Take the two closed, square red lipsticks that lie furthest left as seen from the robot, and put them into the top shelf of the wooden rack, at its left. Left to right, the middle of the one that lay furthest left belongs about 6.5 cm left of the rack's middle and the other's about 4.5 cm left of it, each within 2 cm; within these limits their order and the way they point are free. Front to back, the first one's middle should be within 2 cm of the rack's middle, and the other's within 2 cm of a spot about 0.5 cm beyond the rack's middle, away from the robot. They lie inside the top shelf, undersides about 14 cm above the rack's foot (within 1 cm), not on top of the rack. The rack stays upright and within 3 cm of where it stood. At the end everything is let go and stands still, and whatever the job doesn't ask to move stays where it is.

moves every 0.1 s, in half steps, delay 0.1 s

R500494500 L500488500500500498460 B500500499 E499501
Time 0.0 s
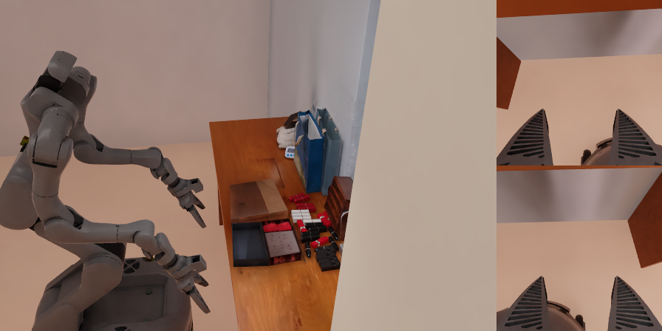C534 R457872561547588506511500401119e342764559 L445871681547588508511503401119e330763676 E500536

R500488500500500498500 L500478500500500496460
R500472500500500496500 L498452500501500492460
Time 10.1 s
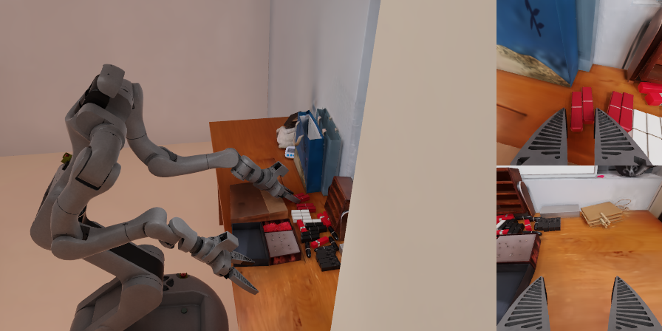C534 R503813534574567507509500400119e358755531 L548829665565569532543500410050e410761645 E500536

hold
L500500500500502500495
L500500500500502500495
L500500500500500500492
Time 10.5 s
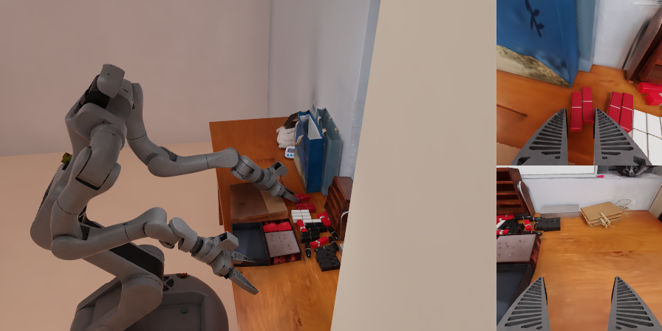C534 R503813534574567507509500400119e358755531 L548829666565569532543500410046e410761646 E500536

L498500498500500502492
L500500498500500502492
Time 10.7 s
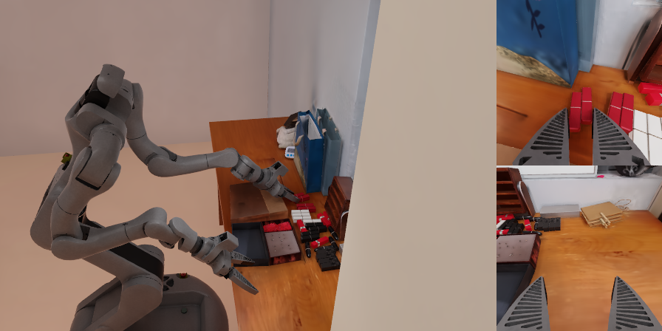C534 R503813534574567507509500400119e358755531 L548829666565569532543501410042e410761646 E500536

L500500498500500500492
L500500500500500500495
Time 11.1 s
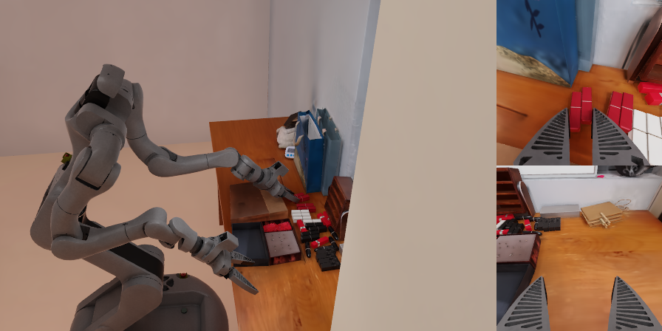C534 R503813534574567507509500400119e358755531 L548829665565569532543501410040e410760646 E500536

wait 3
L498488500
L496476500
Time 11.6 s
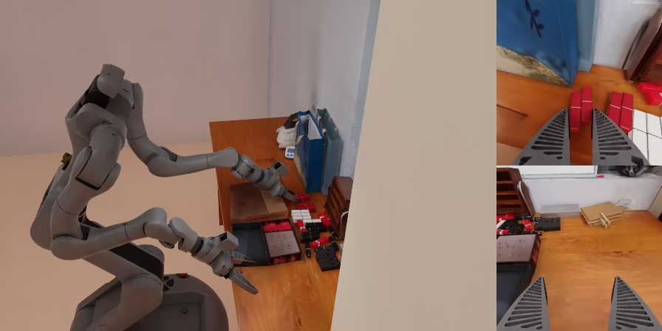C534 R503813534574567507509500400119e358755531 L548829665565569531543501410040e410760646 E500536

L494446495
L491424491
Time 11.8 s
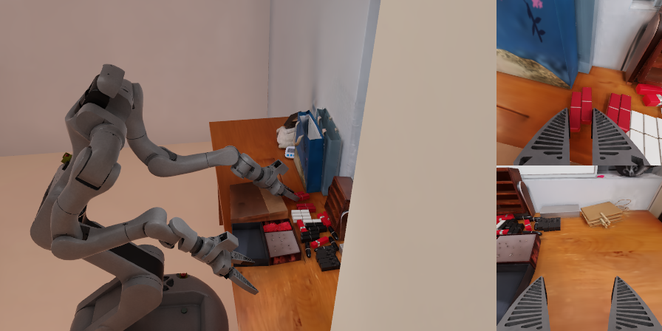C534 R503813534574567507509500400119e358755531 L548825665565569532543501410040e410761645 E500536

L501406468500504500500
L511402449500508500500
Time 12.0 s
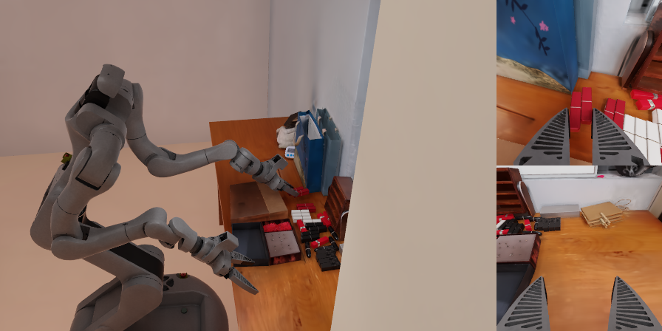C534 R503813534574567507509500400119e358755531 L547818664565570531543501410040e410761644 E500536

L532406425498514500500
L542416416500516502500e559476488
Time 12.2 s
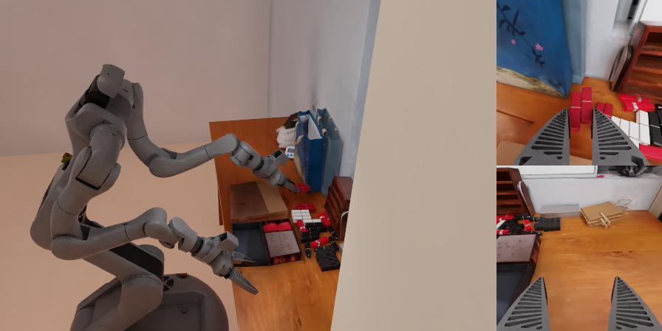C534 R503813534574567507509500400119e358755531 L548809658565570529539502408040e413760641 E500536

L547422412500516502500e563472488
L546424418500514500500
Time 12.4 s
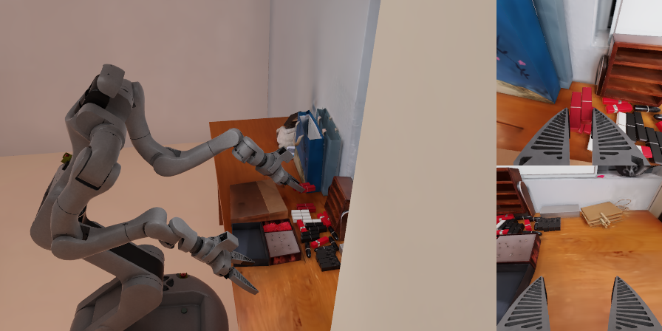C534 R503813534574567507509500400119e358755531 L552802649566571525534502406040e419757640 E500536

L539436426500512500500
L537444431500512500500
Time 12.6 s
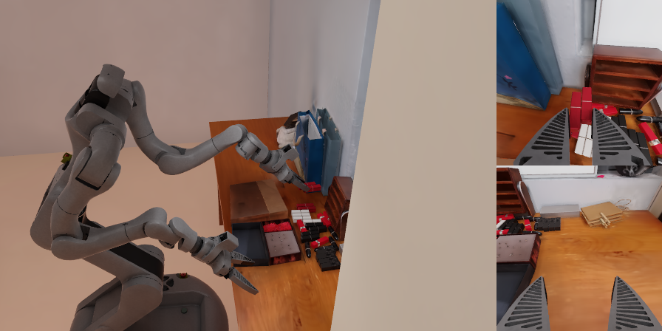C534 R503813534574567507509500400119e358755531 L556795641567571522530502405040e425755638 E500536

L535458451500508500500
L536466465500506500500
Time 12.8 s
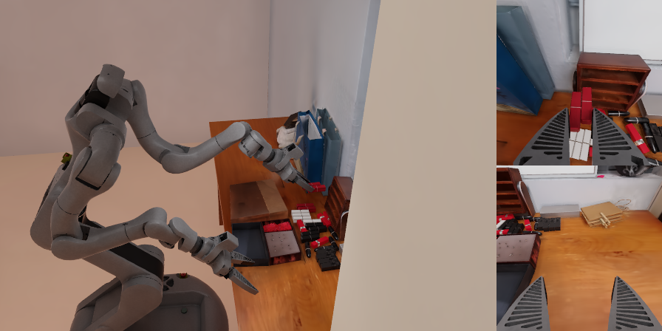C534 R503813534574567507509500400119e358755531 L559791635567571520526502404040e429752636 E500536

L528480483e531478509
L521488494e523484516
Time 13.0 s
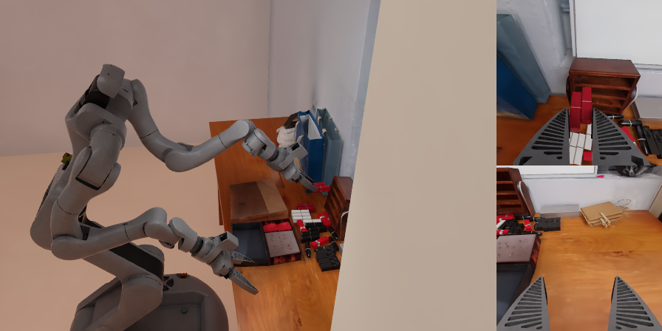C534 R503813534574567507509500400119e358755531 L562788632567572518524502403040e432750635 E500536

L511494507
L505494507
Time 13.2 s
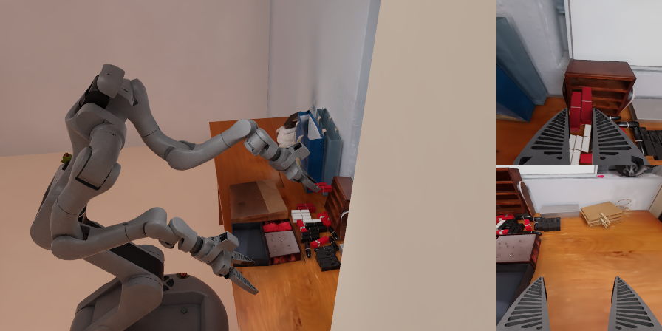C534 R503813534574567507509500400119e358755531 L564788631567572518524502403040e434748636 E500536

L504496502
L502496502
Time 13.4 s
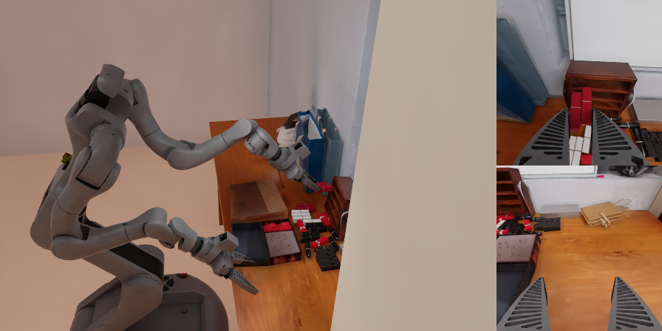C534 R503813534574567507509500400119e358755531 L564787631567572518524502403040e434748637 E500536

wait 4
L502496496
L505496490
L505498488
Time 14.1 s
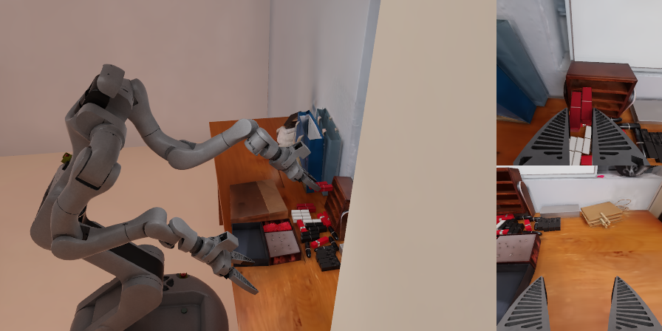C534 R503813534574567507509500400119e358755531 L565787631568571518524502403040e435748637 E500536

L503500488
L505502494
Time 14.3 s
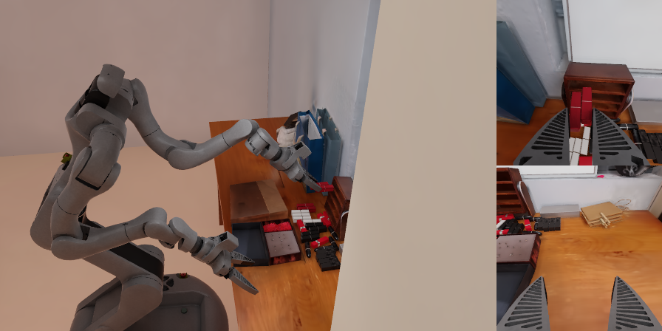C534 R503813534574567507509500400119e358755531 L565787630568571518524502403040e435748636 E500536

L504502500
L510504503
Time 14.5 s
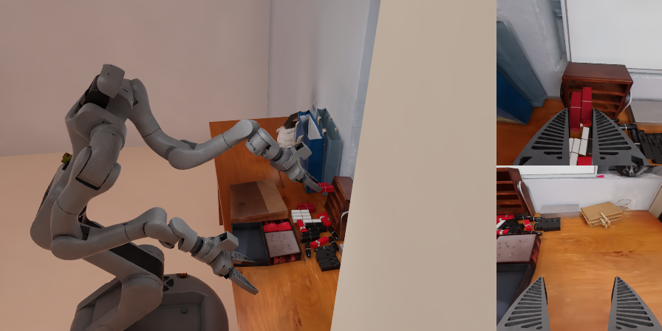C534 R503813534574567507509500400119e358755531 L566787629568571518524502403040e436747636 E500536

L514504505e514488517
L517504508e518486520
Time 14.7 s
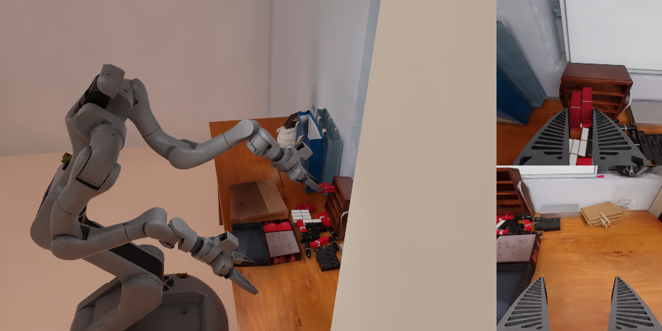C534 R503813534574567507509500400119e358755531 L567787629568571518524501403040e436747637 E500536

L519504512
L519504508
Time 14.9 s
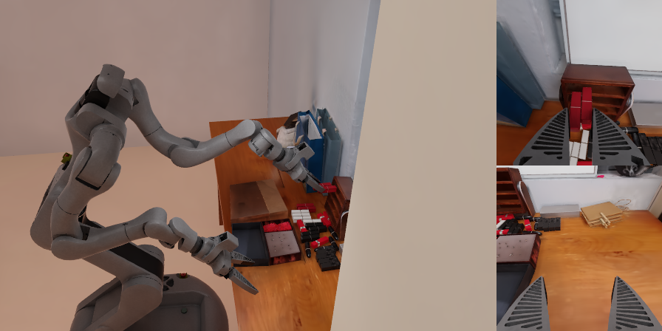C534 R503813534574567507509500400119e358755531 L568787630568571518524502403040e438746639 E500536

L520504504
L520504506
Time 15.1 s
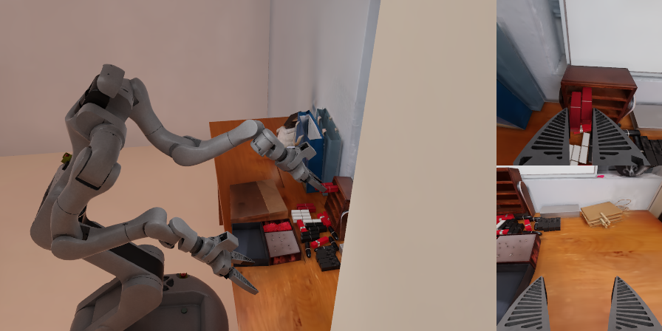C534 R503813534574567507509500400119e358755531 L570788631568571518524502403040e439744639 E500536

L520504506
L519502508500500502500
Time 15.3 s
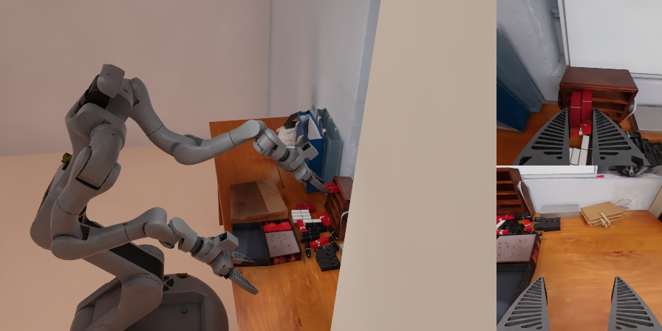C534 R503813534574567507509500400119e358755531 L572788631568572518524502403040e440743640 E500536

L521500508500500504500
L525500511500500504500
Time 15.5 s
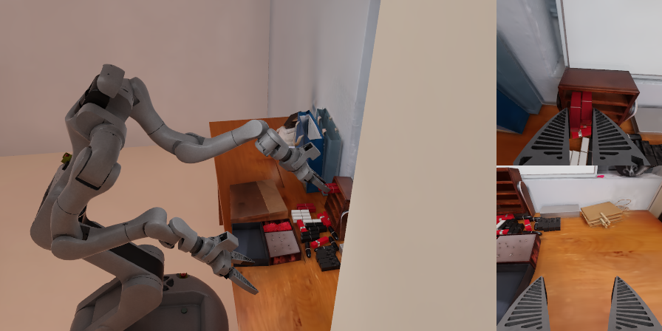C534 R503813534574567507509500400119e358755531 L574788631567572518524502403040e442741641 E500536

L527500511500500504500
L529500513499500506500
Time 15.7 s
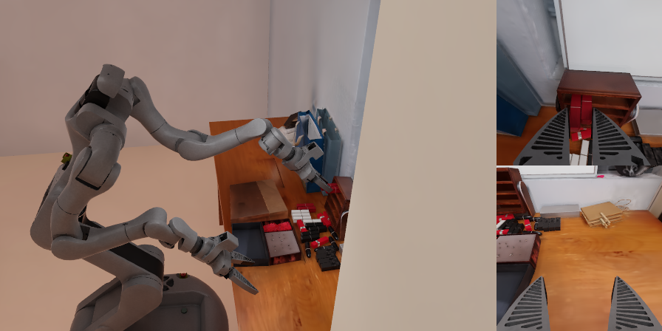C534 R503813534574567507509500400119e358755531 L576789631566573517523502403040e445738641 E500536

L531498513
L527498511500498502500
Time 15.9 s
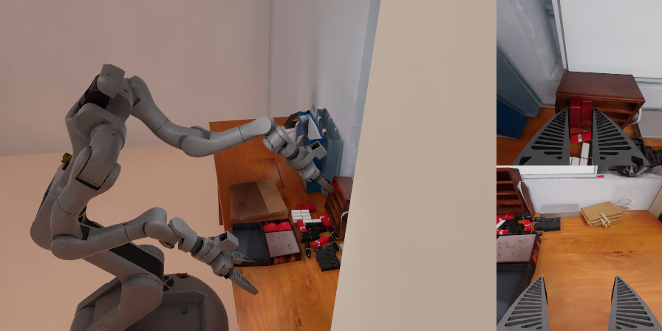C534 R503813534574567507509500400119e358755531 L579789632564575516523501403040e448735642 E500536

L523502512e525464516
L515504510e518472518
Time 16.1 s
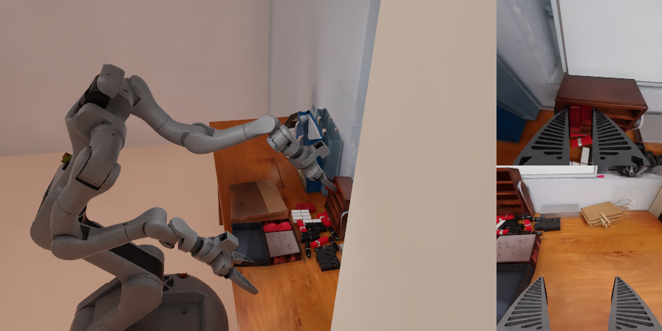C534 R503813534574567507509500400119e358755531 L582789632564575516523501403040e451732643 E500536

L511502515
L505502511
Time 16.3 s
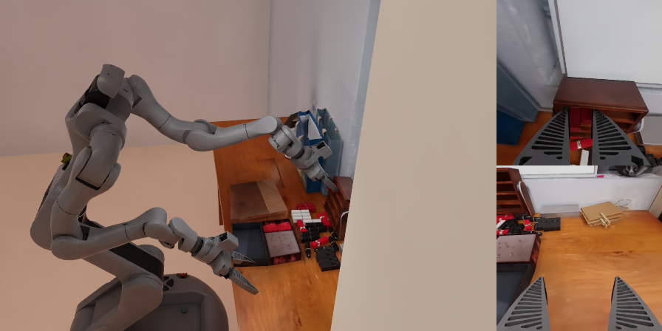C534 R503813534574567507509500400119e358755531 L583790633564575517524501403040e452730645 E500536

L502500504
hold
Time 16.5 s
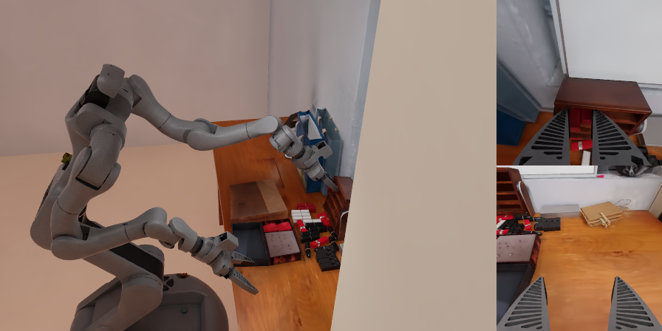C534 R503813534574567507509500400119e358755531 L583790634564575517524502403040e452729645 E500536

hold
hold
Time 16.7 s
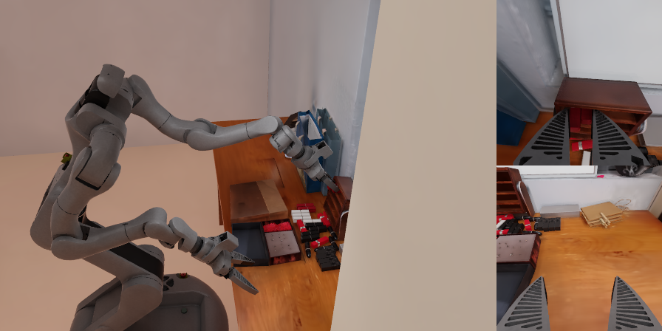C534 R503813534574567507509500400119e358755531 L583790634564575517524502403040e452729645 E500536

hold
L502498502500500502514
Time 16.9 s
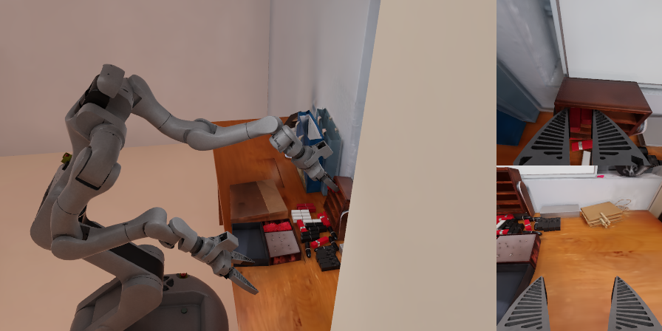C534 R503813534574567507509500400119e358755531 L583790634564575517524502403040e452729645 E500536

L502498502500500502508
hold
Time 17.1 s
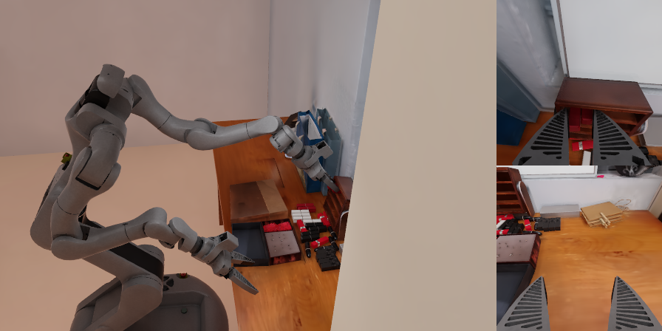C534 R503813534574567507509500400119e358755531 L583790634563576517524502403046e453729646 E500536

hold
hold
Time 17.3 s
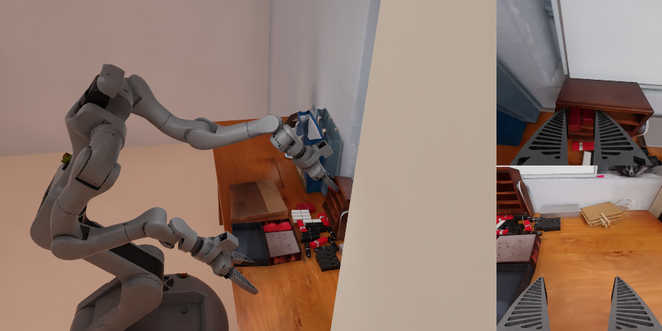C534 R503813534574567507509500400119e358755531 L584790634563576517524502403048e453728646 E500536

hold
L494502499502490500500
L488504499504478500500
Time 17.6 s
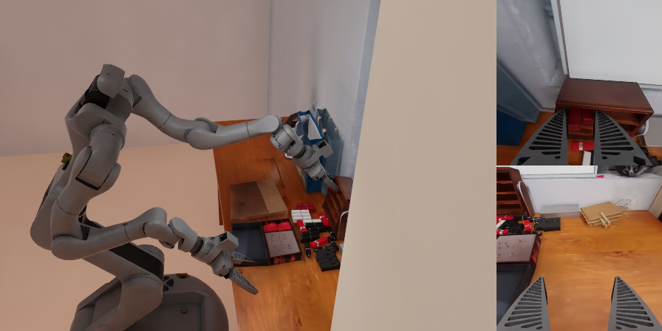C534 R503813534574567507509500400119e358755531 L583790634563576518525502403048e453728645 E500536

L490504501504484500500
L493506505
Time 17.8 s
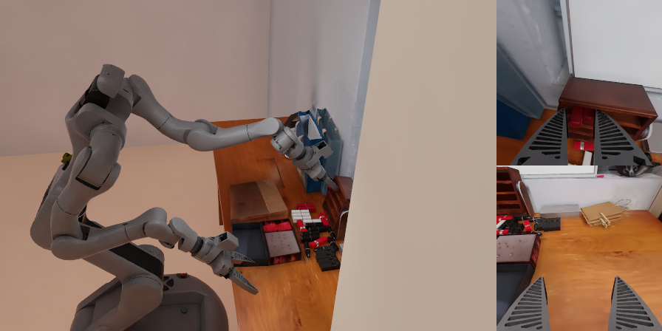C534 R503813534574567507509500400119e358755531 L583789635562575523532503405048e453728642 E500536

L488504515500502500500
L482504516
